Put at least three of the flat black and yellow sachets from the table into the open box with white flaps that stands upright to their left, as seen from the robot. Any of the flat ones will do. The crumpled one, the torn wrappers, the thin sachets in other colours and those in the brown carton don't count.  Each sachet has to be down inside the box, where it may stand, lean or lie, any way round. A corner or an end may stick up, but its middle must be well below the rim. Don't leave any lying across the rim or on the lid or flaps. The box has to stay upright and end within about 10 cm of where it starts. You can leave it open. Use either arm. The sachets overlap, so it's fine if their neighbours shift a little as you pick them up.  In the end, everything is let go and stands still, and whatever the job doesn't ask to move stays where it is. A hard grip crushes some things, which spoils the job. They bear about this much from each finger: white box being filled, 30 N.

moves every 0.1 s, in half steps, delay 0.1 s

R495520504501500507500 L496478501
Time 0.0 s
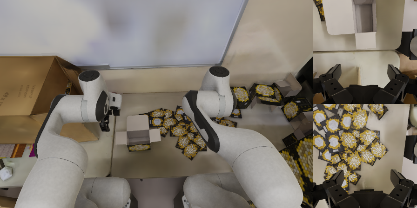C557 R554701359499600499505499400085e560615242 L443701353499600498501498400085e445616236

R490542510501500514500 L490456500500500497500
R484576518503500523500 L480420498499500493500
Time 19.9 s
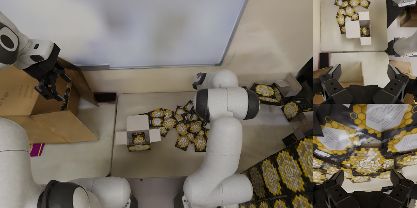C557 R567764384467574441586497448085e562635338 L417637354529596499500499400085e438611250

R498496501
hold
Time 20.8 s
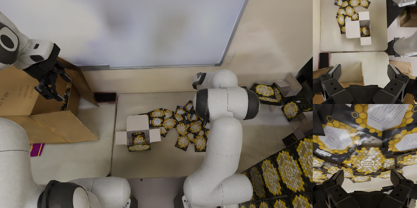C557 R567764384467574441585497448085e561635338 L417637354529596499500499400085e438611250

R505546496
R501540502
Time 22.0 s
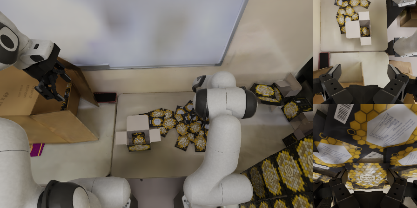C557 R567771384465574443585499447071e562639341 L417637354529596499500499400085e438611250

R503512497499500498486
R503512497
R503512497
R503512497
R503512497
R503512497
R499484498
R497456500
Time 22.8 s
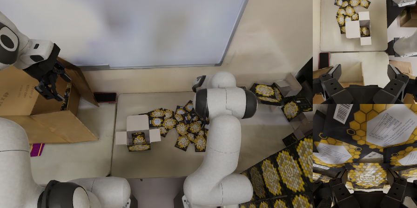C557 R567771384465574442584499446071e562638341 L417637354529596499500499400085e438611250

R472428491509494495490
R451420484516488492490
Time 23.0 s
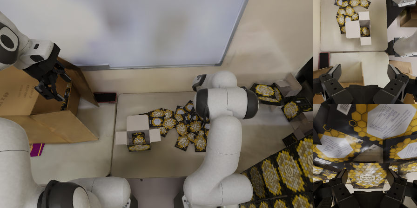C557 R566766384465574443585499447071e561635338 L417637354529596499500499400085e438611250

R419432468523484487490
R411444467526482484490
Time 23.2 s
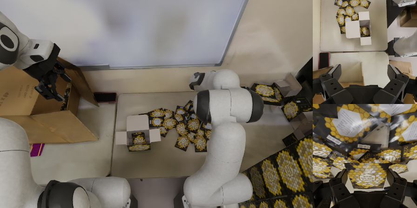C557 R559757382471579447587499451071e559626329 L417637354529596499500499400085e438611250

R413446465529482484490
R414440464528482487490
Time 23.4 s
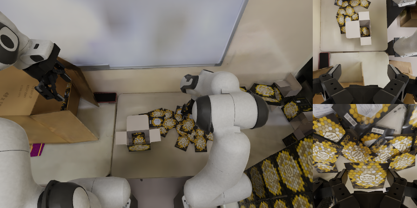C557 R549751379479586453590499457071e556619318 L417637354529596499500499400085e438611250

R415440469530482489490
R414442470528482487490
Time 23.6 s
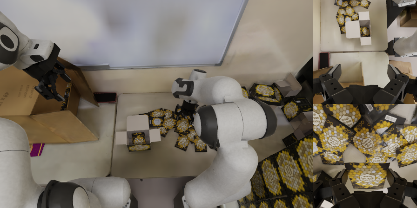C557 R540744376485591461593500464071e555613306 L417637354529596499500499400085e438611250

R411446470531482488490
R408448469531482490490
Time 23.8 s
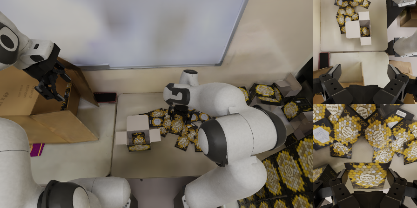C557 R530738372491595471596499470071e555609295 L417637354529596499500499400085e438611250

R407456468532480492490
R405464469534480491490
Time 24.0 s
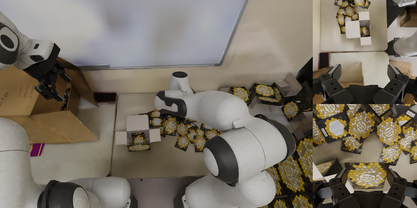C557 R520733369496598481597500478071e556608285 L417637354529596499500499400085e438611250

R399474468536480494490
R397480465537480495490
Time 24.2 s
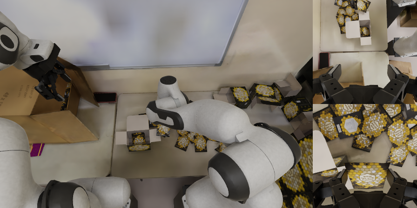C557 R509729366500600494599500485071e557607278 L417637354529596499500499400085e438611250

R398490467537480498490
R395496469537478498490
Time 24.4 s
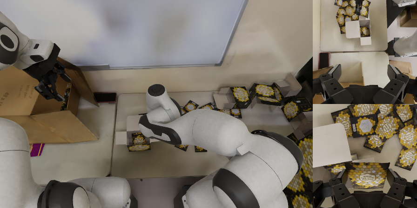C557 R498727362500600507600500493071e557607273 L417637354529596499500499400085e438611250

R406502473533482499490
R415502479530484499490
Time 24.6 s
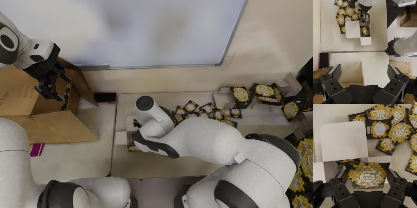C557 R487727358499598520600500501071e556607271 L417637354529596499500499400085e438611250

R441504488521488501490
R458504493514492501490
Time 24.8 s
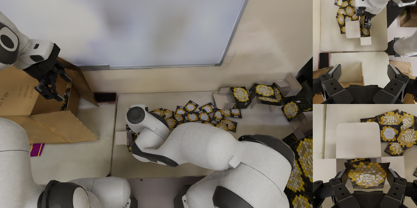C557 R479727355498596529600500507071e554607270 L417637354529596499500499400085e438611250

R484502503507496499490
R493500503
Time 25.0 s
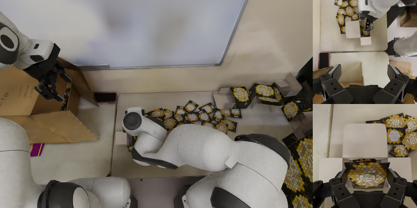C557 R476727354497594533600500509071e553607270 L417637354529596499500499400085e438611250

hold
R498498504
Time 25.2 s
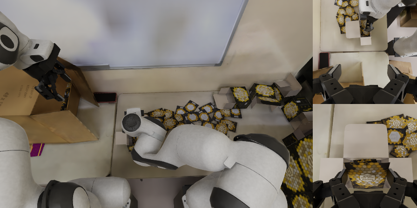C557 R475727355497594534600500509071e552607270 L417637354529596499500499400085e438611250

hold
hold
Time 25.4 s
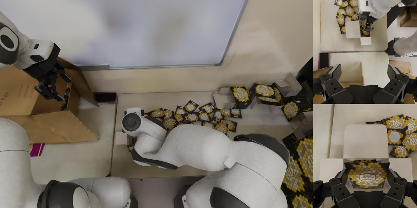C557 R475727355497594534600500509071e552607270 L417637354529596499500499400085e438611250

R497518503
R498536504
R498558504
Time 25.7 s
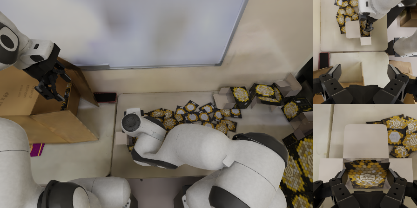C557 R475729355498594534600499510071e551608272 L417637354529596499500499400085e438611250

R499566506
R500568503
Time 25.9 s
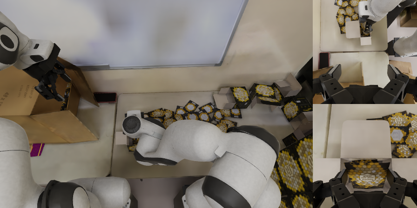C557 R475735355498594534600499510071e548608278 L417637354529596499500499400085e438611250

R497566503
R495554504
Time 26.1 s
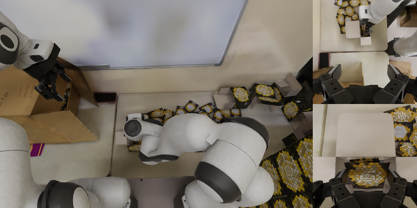C557 R475743355498594533600499510071e545609285 L417637354529596499500499400085e438611250

R497546503
R497534503
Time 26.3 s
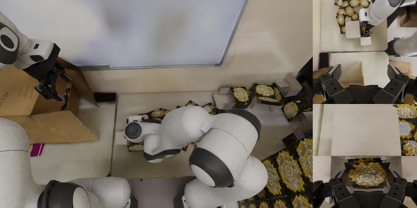C557 R475749355498594533600499510071e544610292 L417637354529596499500499400085e438611250

R498526501
R498514501500500503514
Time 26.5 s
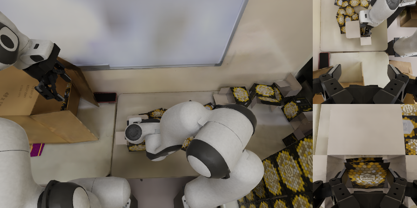C557 R475752355498594534600499510071e543611296 L417637354529596499500499400085e438611250

R498506501501500502509
R498500501500500500509
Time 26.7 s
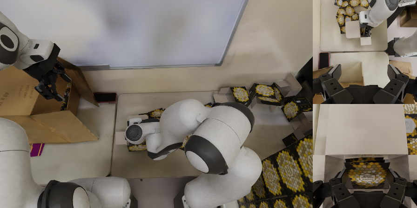C557 R475753356497594534600500510075e542612298 L417637354529596499500499400085e438611250

hold
hold
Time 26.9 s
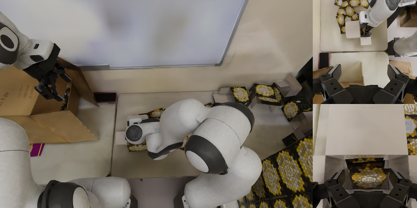C557 R475753356497594534600500510081e542612298 L417637354529596499500499400085e438611250

hold
hold
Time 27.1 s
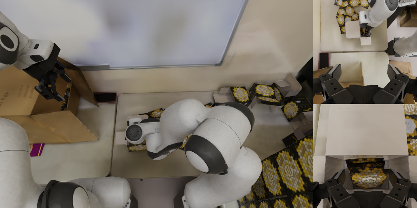C557 R475753356497594534600500510080e542612298 L417637354529596499500499400085e438611250

R499482498
R500462500
R502436499
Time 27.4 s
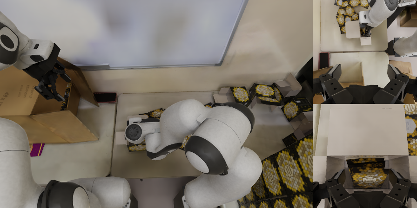C557 R474751356497594533600500510080e543611296 L417637354529596499500499400085e438611250

R505428496
R503430495
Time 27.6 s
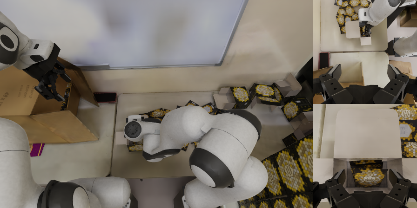C557 R474744356497594534600500510080e544609288 L417637354529596499500499400085e438611250

R503432497
R504450499
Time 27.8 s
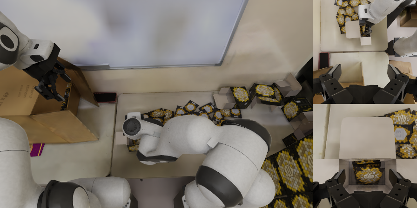C557 R474737356497594534600500510080e547608279 L417637354529596499500499400085e438611250

R504462499
R503486497
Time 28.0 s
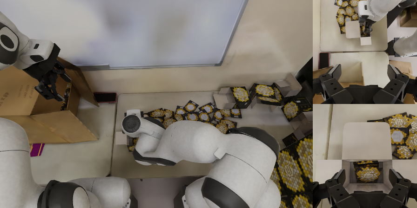C557 R475732356497594534600500510080e549608274 L417637354529596499500499400085e438611250

R503494500
hold
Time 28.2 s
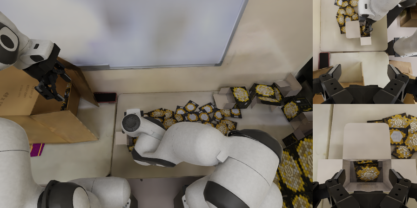C557 R475731356497594533600500510080e549608273 L417637354529596499500499400085e438611250

hold
hold
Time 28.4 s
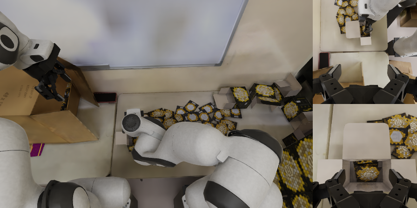C557 R475731356497594533600500510080e549608273 L417637354529596499500499400085e438611250

hold
hold
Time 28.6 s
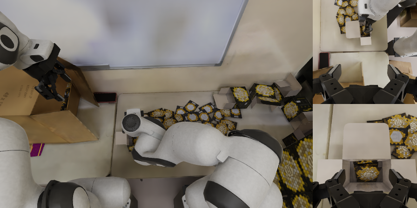C557 R475731356497594533600499510080e549608273 L417637354529596499500499400085e438611250

hold
hold
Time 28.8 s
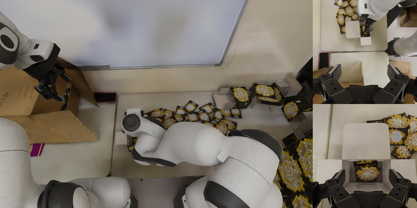C557 R475731356497594533600500510080e549608273 L417637354529596499500499400085e438611250

hold
hold
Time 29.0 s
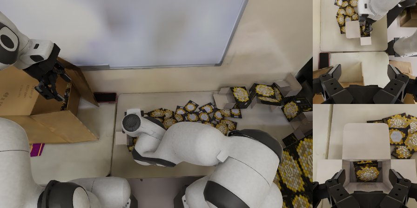C557 R475731356497594533600500510080e549608273 L417637354529596499500499400085e438611250

hold
hold
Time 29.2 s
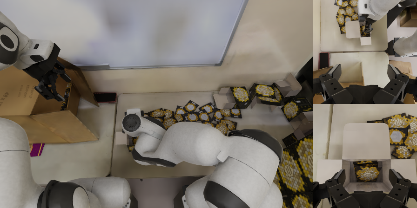C557 R475731356497594533600500510080e549608273 L417637354529596499500499400085e438611250

hold
hold
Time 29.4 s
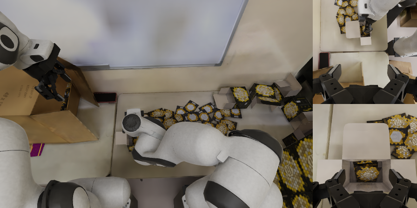C557 R475731356497594534600500510080e550608273 L417637354529596499500499400085e438611250

done
